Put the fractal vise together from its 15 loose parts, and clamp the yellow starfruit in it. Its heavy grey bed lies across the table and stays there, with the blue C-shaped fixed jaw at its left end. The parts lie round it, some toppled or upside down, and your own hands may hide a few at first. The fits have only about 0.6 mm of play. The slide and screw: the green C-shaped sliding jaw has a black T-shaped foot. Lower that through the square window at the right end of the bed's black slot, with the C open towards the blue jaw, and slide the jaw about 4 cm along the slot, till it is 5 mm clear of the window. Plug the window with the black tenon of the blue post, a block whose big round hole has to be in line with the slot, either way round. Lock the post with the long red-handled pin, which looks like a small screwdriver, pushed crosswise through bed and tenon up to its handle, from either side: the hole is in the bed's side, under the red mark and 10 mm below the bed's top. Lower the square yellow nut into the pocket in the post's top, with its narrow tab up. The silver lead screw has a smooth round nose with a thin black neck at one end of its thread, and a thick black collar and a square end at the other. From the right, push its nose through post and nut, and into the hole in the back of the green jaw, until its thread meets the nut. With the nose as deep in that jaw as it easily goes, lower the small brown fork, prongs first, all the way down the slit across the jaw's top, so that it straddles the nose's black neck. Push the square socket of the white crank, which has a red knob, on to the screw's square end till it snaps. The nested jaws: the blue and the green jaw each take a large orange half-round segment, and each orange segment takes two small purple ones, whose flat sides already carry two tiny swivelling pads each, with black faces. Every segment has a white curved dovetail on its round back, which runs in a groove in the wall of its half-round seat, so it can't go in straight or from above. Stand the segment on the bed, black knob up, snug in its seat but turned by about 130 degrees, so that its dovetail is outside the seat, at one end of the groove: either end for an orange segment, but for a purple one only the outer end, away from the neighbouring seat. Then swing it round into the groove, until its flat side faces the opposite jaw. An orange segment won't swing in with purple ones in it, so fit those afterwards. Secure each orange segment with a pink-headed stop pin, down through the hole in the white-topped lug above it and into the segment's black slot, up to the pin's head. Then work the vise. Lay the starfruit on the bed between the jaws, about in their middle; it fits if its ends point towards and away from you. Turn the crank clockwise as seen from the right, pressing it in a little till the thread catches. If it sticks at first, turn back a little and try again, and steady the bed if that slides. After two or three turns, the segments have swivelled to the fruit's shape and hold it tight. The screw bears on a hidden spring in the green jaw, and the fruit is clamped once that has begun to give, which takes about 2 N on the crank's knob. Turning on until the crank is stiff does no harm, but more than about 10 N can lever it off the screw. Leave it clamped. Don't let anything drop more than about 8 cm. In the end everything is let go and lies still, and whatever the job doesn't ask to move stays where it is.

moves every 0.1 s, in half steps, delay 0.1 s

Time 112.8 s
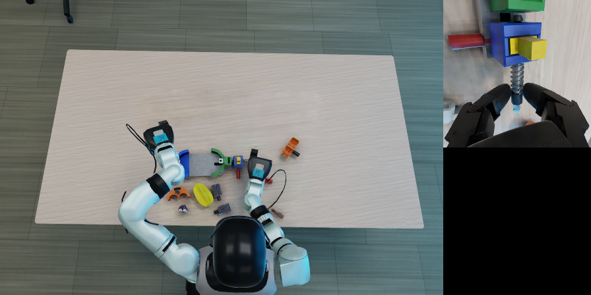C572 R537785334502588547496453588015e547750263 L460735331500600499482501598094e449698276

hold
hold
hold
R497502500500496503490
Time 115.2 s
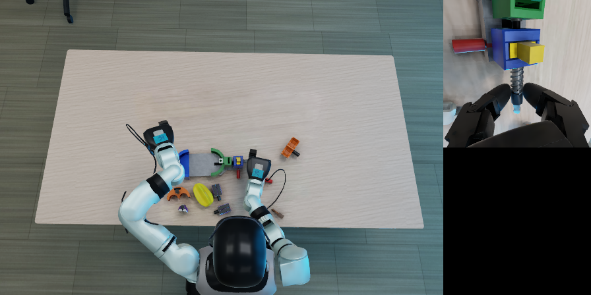C572 R535785333499588547494453588015e548751263 L460735331500600499482501598094e449698276

R496502505
R497502503
hold
hold
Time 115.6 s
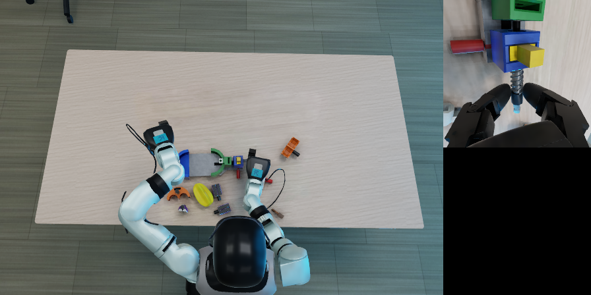C572 R535785334500588548493453588015e547750263 L460735331500600499482501598094e449698276

R496502499
R500500500500500500490
R500500500
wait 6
R500506503
R500512506499500502490
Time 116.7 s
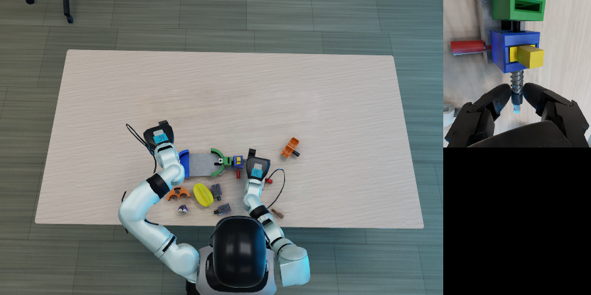C572 R535785334499588548493452588015e547750263 L460735331500600499482501598094e449698276

R499510507
R498504506
R496496502
R494492498
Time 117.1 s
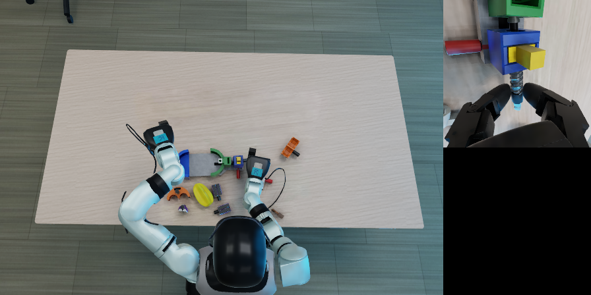C572 R535786335500588547494453588015e547750264 L460735331500600499482501598094e449698276

R494492495
R495492493
R497498495
R497504497
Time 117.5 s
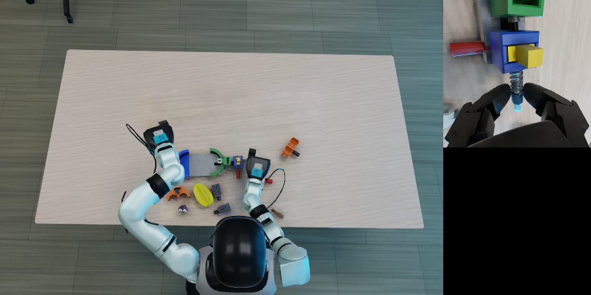C572 R535785334499588547495453588015e547750264 L460735331500600499482501598094e449698276

R496506502
R496508505
R495504506
R496502505
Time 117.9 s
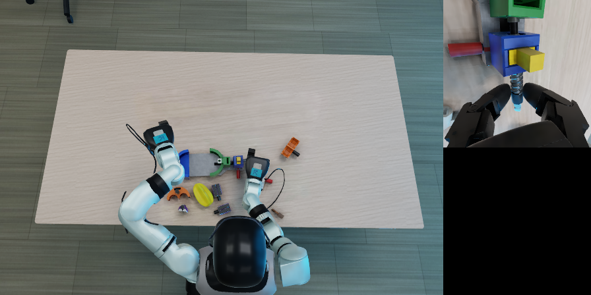C572 R534786335500588548493452588015e547750264 L460735331500600499482501598094e449698276

R496496502
R496494499
R495494496
R495494493
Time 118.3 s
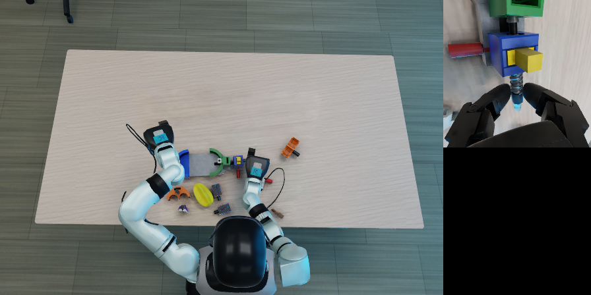C572 R534786335499589546495454588015e546750264 L460735331500600499482501598094e449698276

R495498493
R494504495
R494504500
R495502503
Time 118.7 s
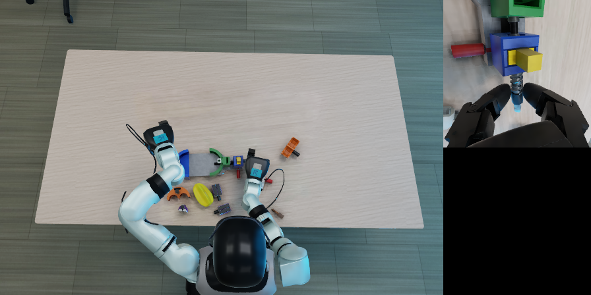C572 R534785334499588547494453588015e547750264 L460735331500600499482501598094e449698276

R496502502
hold
hold
R496502499
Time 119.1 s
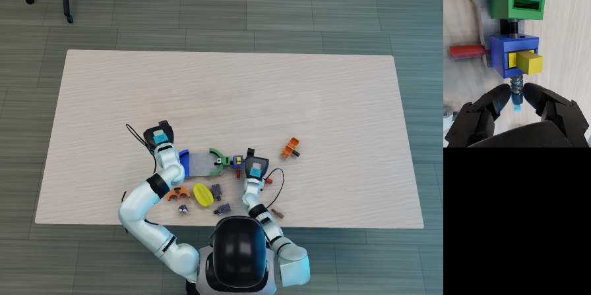C572 R534785335499588547494453588015e546750264 L460735331500600499482501598094e449698276

R500500500
R500500500
hold
hold
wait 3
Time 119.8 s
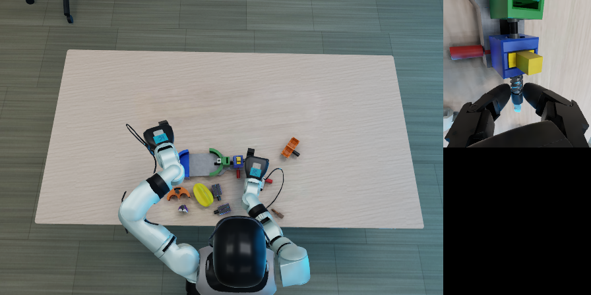C572 R534785335499588547494453588015e546750264 L460735331500600499482501598094e449698276

hold
R500500500501500498520
R500500500501500498520
R500500500501500498514
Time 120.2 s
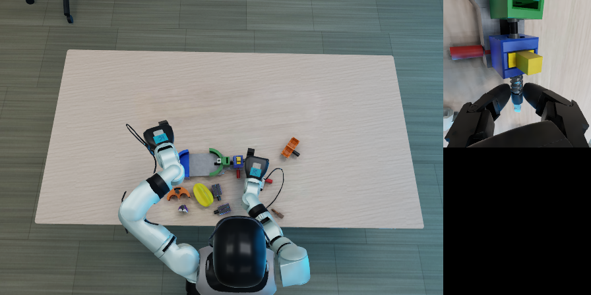C572 R534785335499588547494453588017e546750264 L460735331500600499482501598094e449698276

R500500500500500500510
R500494497500500500508
R500488494500500500507
R503472487500500500506
